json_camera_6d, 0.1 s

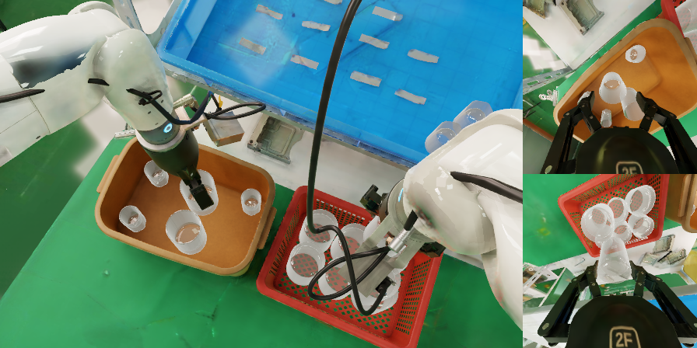R 206 81 676, 17 20 97, -75 -61 25, 65. L -119 19 828, 8 35 93, 47 81 -35, 90. Camera 886, 0 -38 -92
{"right": {"position": [0.206, 0.081, 0.676], "rotation": [-0.643, 0.765, -0.046, -0.748, -0.613, 0.254], "gripper": 0.065}, "left": {"position": [-0.119, 0.019, 0.828], "rotation": [0.876, -0.471, 0.099, 0.474, 0.810, -0.346], "gripper": 0.090}}

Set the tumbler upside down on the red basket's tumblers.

{"right": {"position": [0.210, 0.089, 0.705], "rotation": [-0.643, 0.765, -0.038, -0.747, -0.615, 0.252], "gripper": 0.024}, "left": {"position": [-0.123, 0.023, 0.848], "rotation": [0.874, -0.476, 0.101, 0.480, 0.810, -0.338], "gripper": 0.090}}
